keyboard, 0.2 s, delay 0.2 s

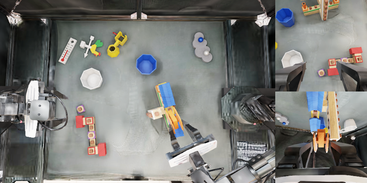R 132 615 -52, -28 67 69, -93 0 -38, 32. L -227 593 4, 57 82 0, -1 0 -100, 56. Camera 864, 1 100 10, 100 -1 0

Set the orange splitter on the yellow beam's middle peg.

R> d1 f21 w5 e1 x14
